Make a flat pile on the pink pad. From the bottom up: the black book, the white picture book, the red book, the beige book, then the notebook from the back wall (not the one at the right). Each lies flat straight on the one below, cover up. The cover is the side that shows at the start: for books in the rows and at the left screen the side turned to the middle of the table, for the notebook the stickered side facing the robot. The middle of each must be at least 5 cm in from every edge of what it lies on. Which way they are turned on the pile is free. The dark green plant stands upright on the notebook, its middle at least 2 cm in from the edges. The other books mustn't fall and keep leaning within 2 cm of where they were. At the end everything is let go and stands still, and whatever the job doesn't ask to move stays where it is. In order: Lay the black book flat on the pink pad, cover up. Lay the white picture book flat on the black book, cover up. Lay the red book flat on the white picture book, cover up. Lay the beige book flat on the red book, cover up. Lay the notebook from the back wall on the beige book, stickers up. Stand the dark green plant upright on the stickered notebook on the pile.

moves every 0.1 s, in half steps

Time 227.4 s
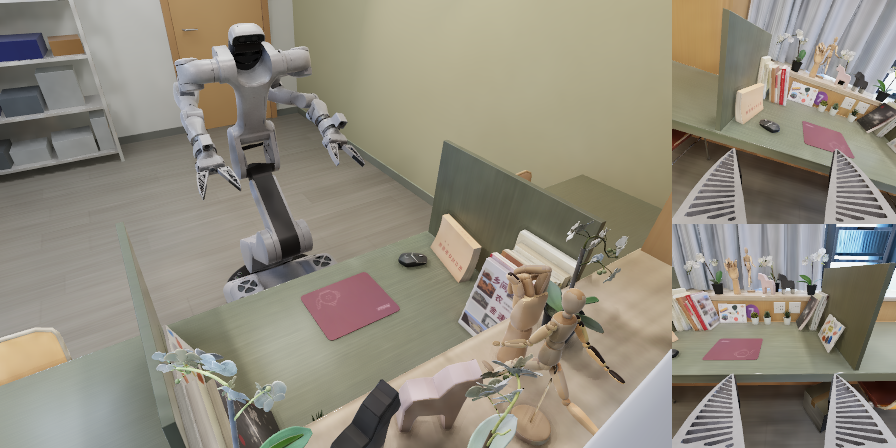C535 R400681556544537418412500453118e343639708 L513683615542536417420470447119e426641753 E500533

B505500499
B510500500
B515499500
B519499500
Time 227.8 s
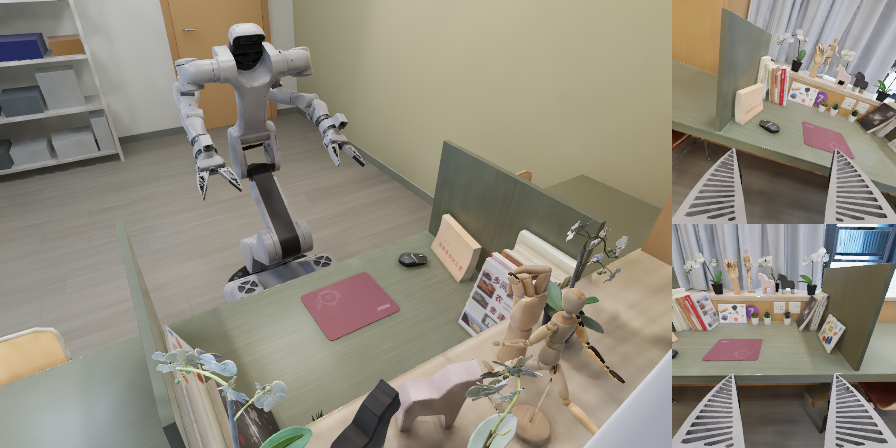C535 R401681554544537418412500453118e344639707 L514683613542536417420470447119e427641752 E500533

B520499500
B521498500
B521498500
B521498500
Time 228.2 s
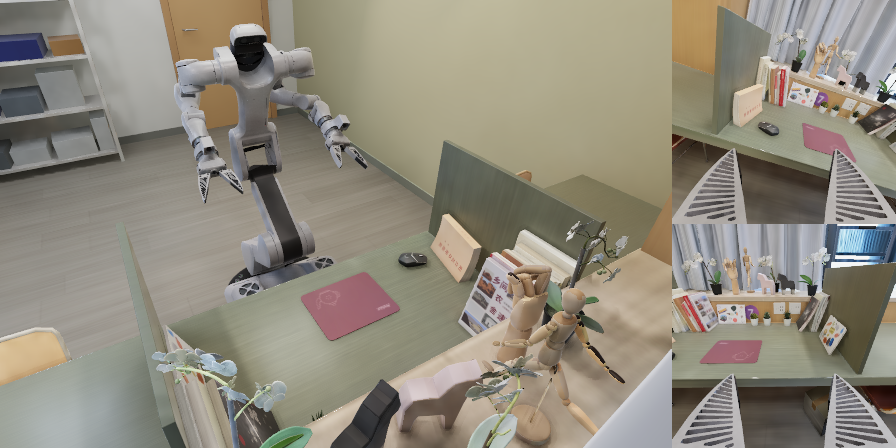C535 R403681550544537418412500453118e346639703 L516683609542536417420470447119e429641748 E500533

B522498500
B522497500
B522497500
B522497500
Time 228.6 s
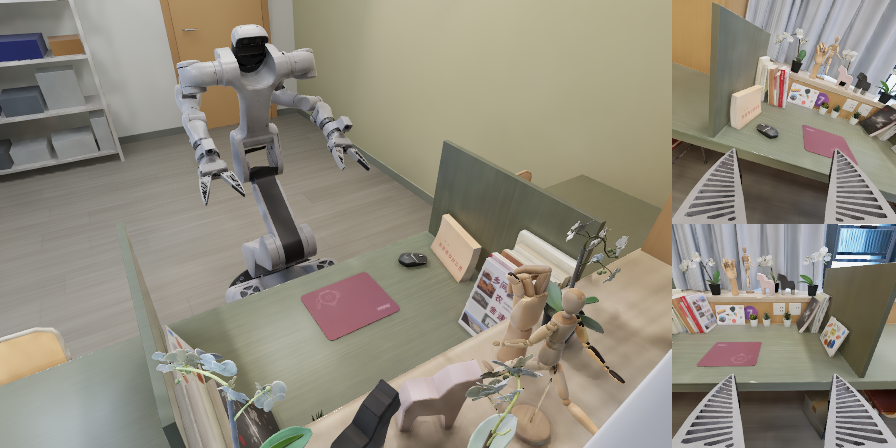C535 R406681546544537418412500453118e348639698 L519683605542536417420470447119e431641743 E500533

B521497500
B521497500
B521497500
B521497500
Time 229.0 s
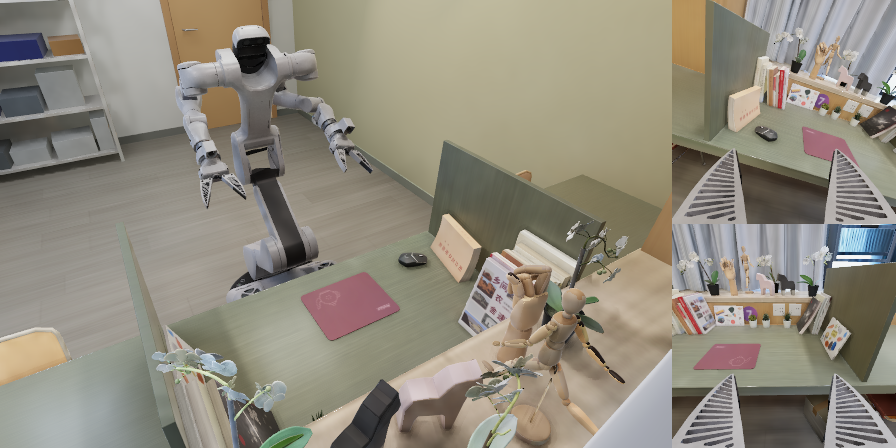C535 R408681541544537418412500453118e350639694 L521683600542536417420470447119e433641739 E500533

B521497500
B522497500
B522497500
B522497500
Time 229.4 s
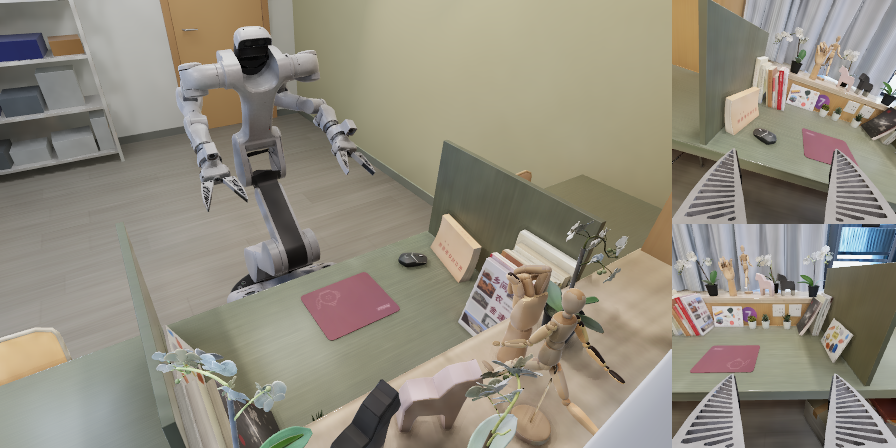C535 R410681537544537418412500453118e352639689 L523683596542536417420470447119e435641734 E500533

B522497500
B521497500
B521497500
B521497500
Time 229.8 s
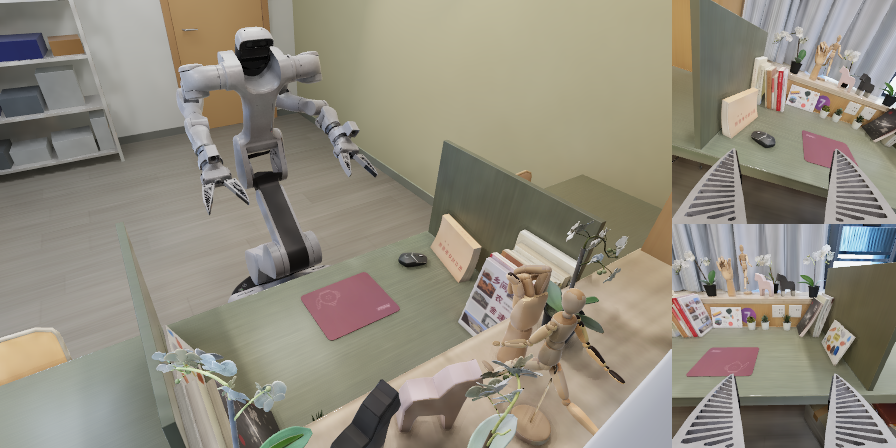C535 R412681532544537418412500453118e354639685 L525683591542536417420470447119e437641729 E500533

B521497500
B521497500
B522497500
B522497500
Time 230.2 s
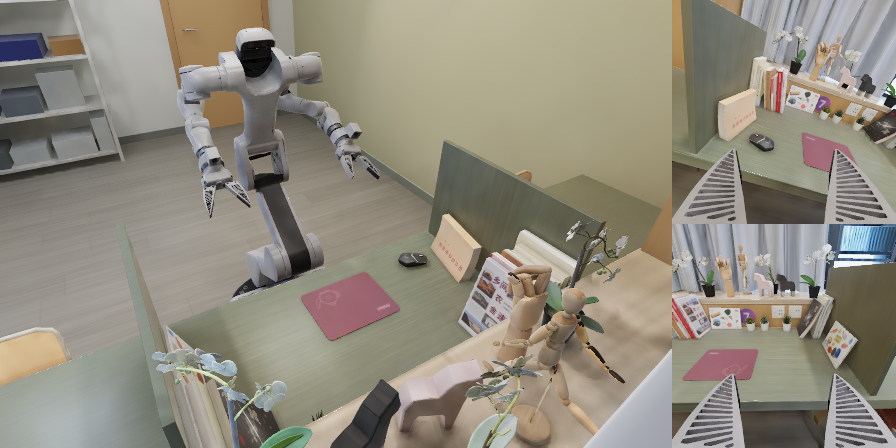C535 R414681528544537418412500453118e356639680 L527683587542536417420470447119e439641725 E500533

B522497500
B522497500
B521497500
B521497500
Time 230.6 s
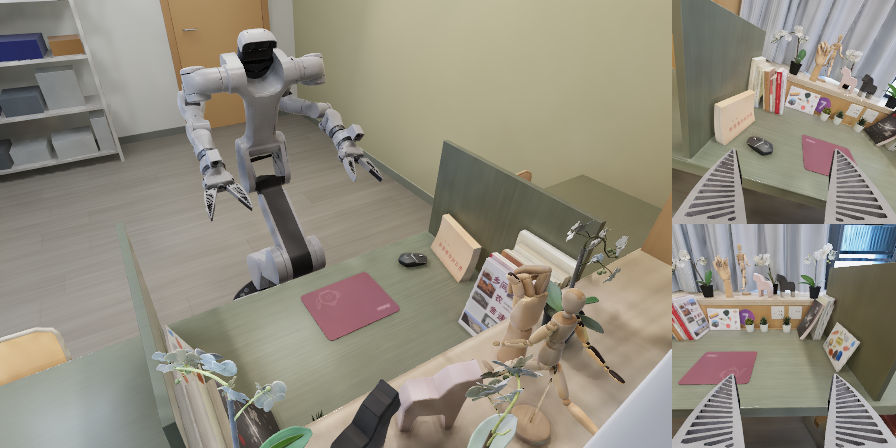C535 R416681523544537418412500453118e358639676 L529683582542536417420470447119e441641720 E500533

B521497500
B521497500
B521497500
B522498500
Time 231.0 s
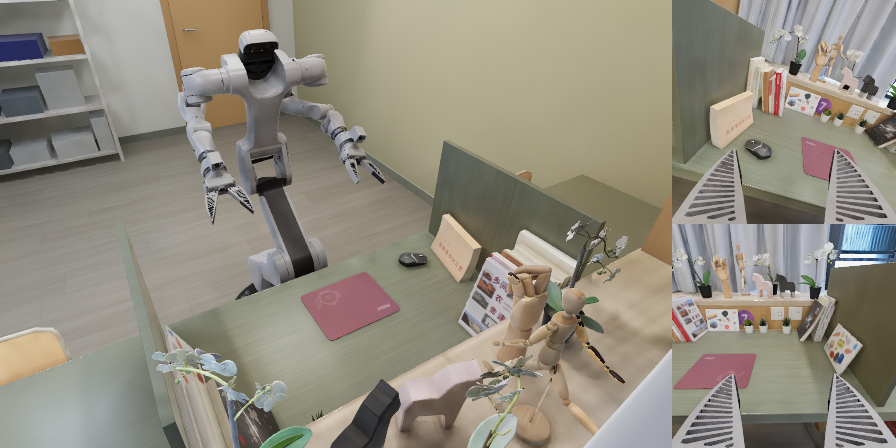C535 R418681519544537418412500453118e360639671 L531683578542536417420470447119e443641716 E500533

B522498500
B522498500
B522497500
B521497500
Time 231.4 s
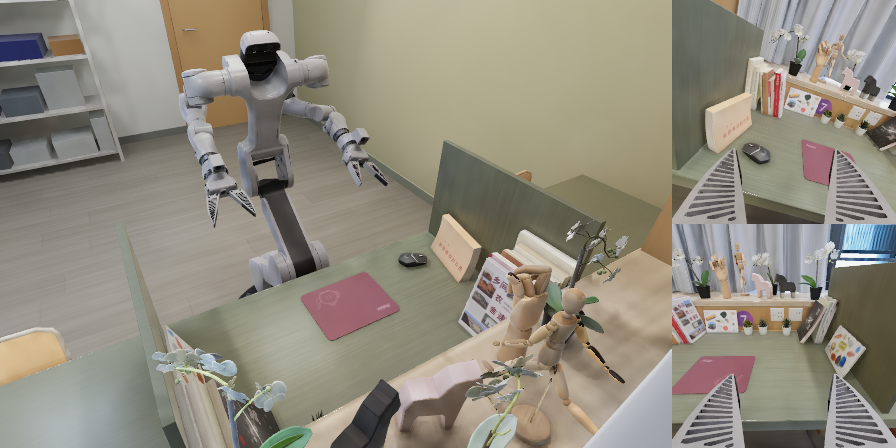C535 R420681514544537418412500453118e362639667 L533683573542536417420470447119e446641711 E500533

B521497500
B521497500
B521497500
B522497500
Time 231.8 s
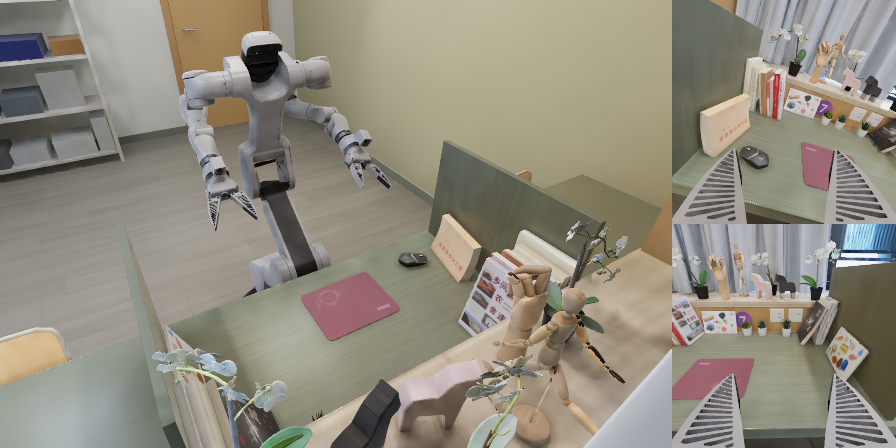C535 R422681510544537418412500453118e364639662 L535683569542536417420470447119e448641707 E500533

B522497500
B522497500
B522497500
B521497500
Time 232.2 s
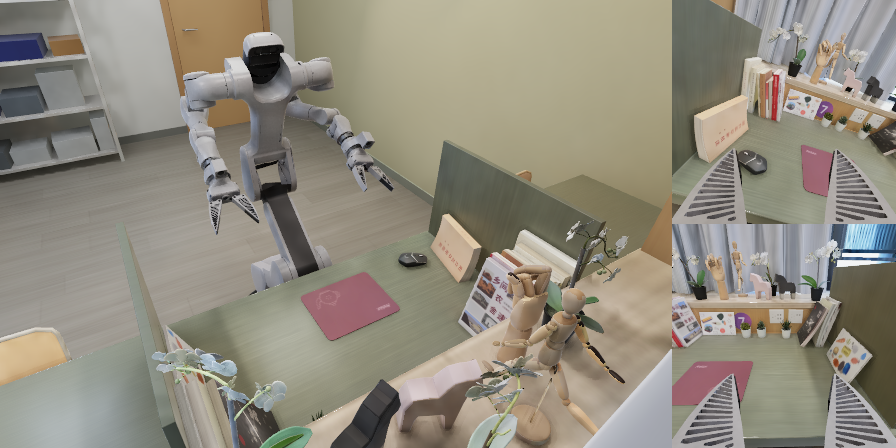C535 R424681505544537418412500453118e367639658 L537683564542536417420470447119e450641702 E500533

B521497500
B521497500
B521497500
B521497500
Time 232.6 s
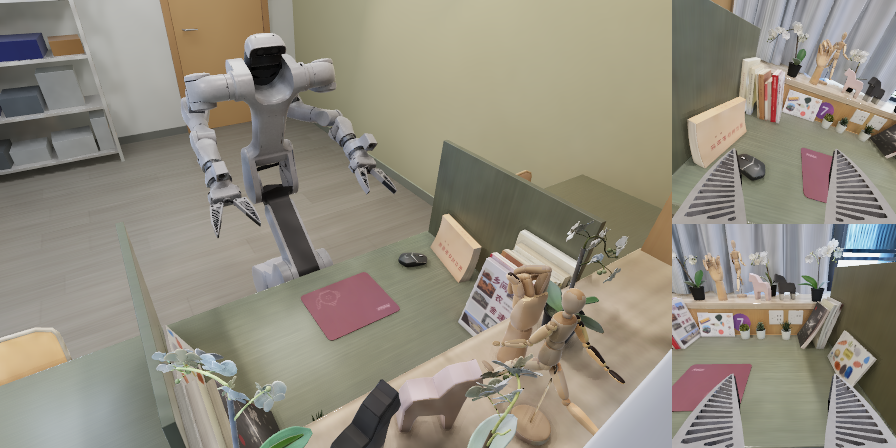C535 R426681500544537418412500453118e369639653 L539683559542536417420470447119e452641698 E500533

B521497500
B522497500
B522497500
B522497500
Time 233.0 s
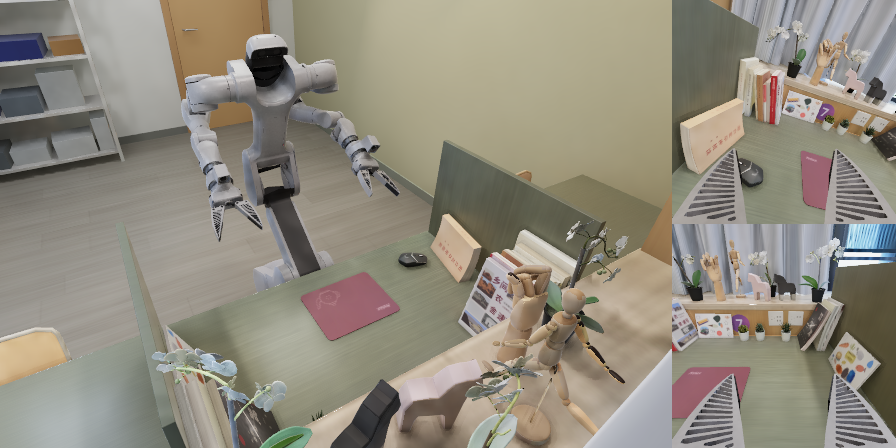C535 R428681496544537418412500453118e371639649 L541683555542536417420470447119e454641693 E500533

B522497500
B521497500
B521497500
B521497500
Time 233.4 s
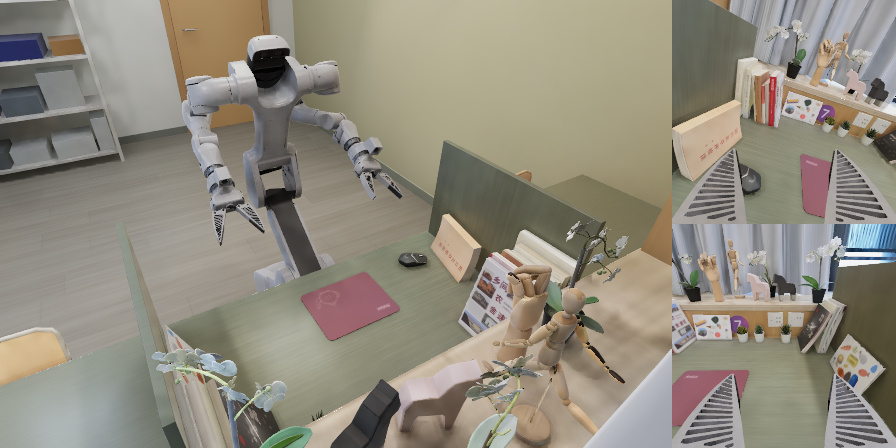C535 R430681491544537418412500453118e373639644 L543683550542536417420470447119e456641689 E500533

B521497499
B521497499
B522497500
B522497500
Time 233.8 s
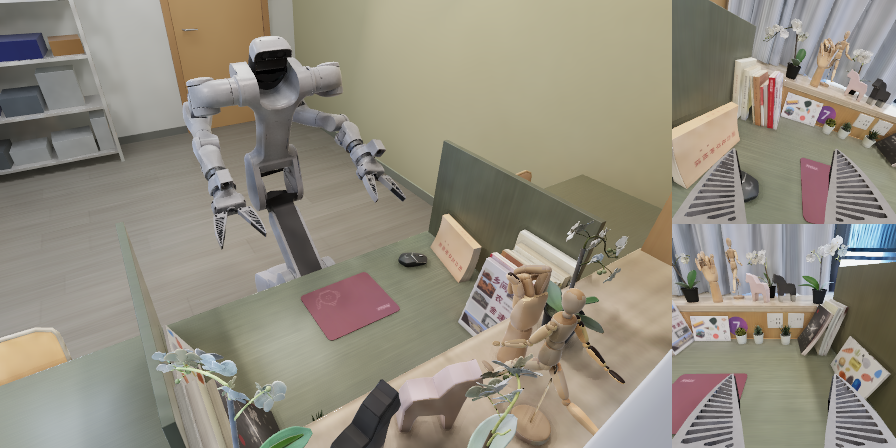C535 R432681487544537418412500453118e375639640 L545683546542536417420470447119e458641684 E500533

B522497500
B522497500
B521497500
B521497500
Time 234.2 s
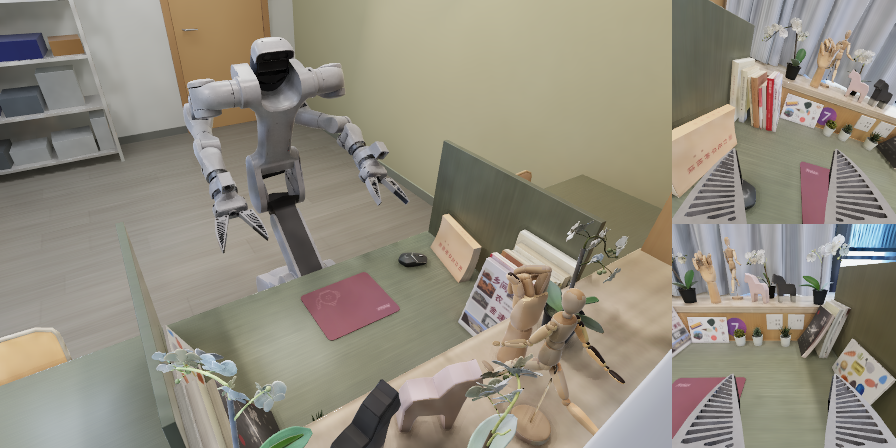C535 R435681482544537418412500453118e377639635 L547683541542536417420470447119e460641680 E500533

B521497500
B521497500
B521497500
B522497500
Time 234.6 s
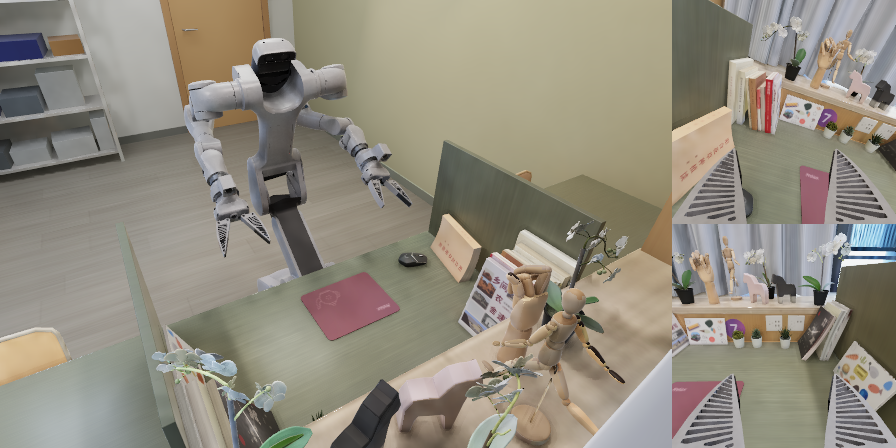C535 R436681478544537418412500453118e379639631 L549683537542536417420470447119e462641675 E500533

B522497500
B522498500
B522498500
B521497500
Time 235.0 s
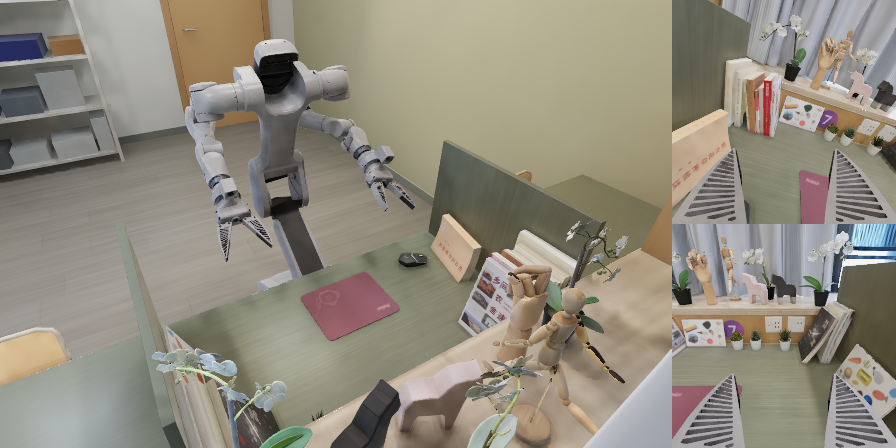C535 R439681473544537418412500453118e381639626 L552683532542536417420470447119e464641671 E500533

B521497500
B521497500
B521497500
B517498500
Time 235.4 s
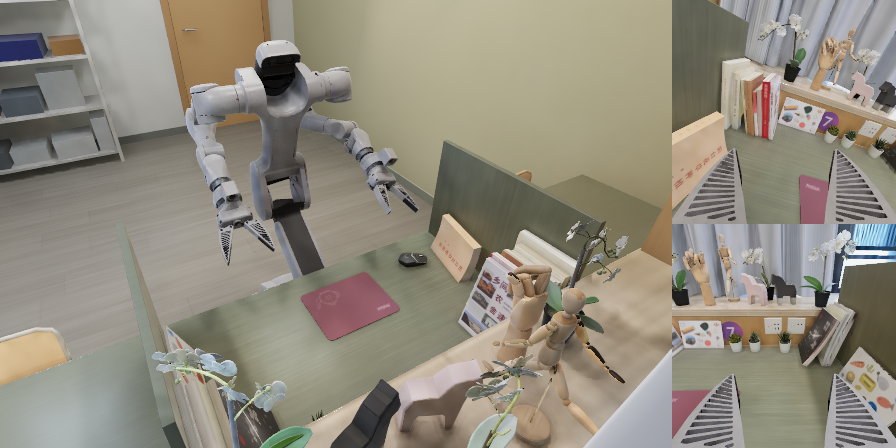C535 R441681469544537418412500453118e383639622 L554683528542536417420470447119e466641666 E500533

B512498500
B507498500
hold
hold
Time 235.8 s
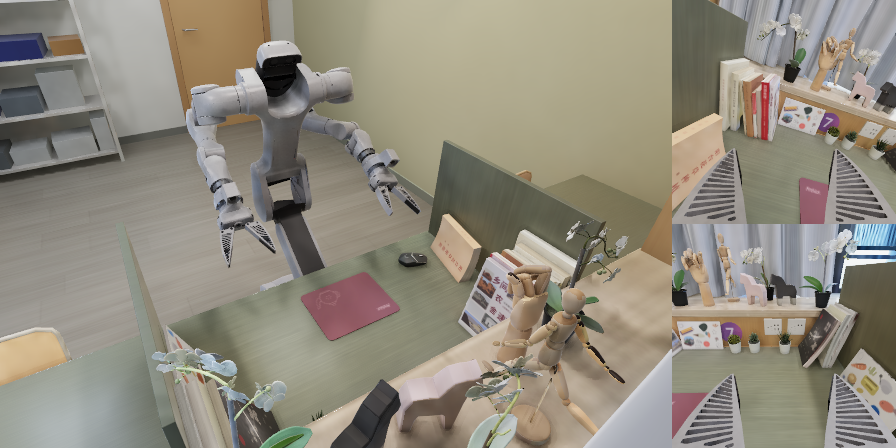C535 R442681467544537418412500453118e384640619 L555683526542536417420470447119e467641664 E500533

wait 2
R500514475500500496492
R501526451499502488492
R501534435500502484482
R503534431500502484486e513582439
